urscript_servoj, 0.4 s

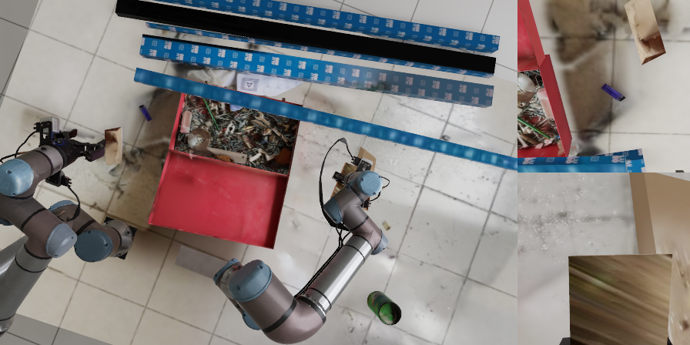R joints 63 -74 104 -121 -90 -203, 560 -458 116, 2 0 -100, -6 -100 0, 62. L joints 73 -127 112 -102 -82 -16, 366 381 420, 48 -1 -88, -1 100 -2, 88. Camera 414 -140 1511, 4 1 -100, 37 -93 1
servoj([1.0915, -1.2904, 1.8167, -2.1181, -1.5639, -3.5488]) # right
rq_move(74) # right
servoj([1.2695, -2.2249, 1.9565, -1.7807, -1.4385, -0.2799]) # left
rq_move(0) # left

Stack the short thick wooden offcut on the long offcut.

servoj([1.0065, -1.1021, 1.6405, -2.1364, -1.5401, -3.8482]) # right
rq_move(192) # right
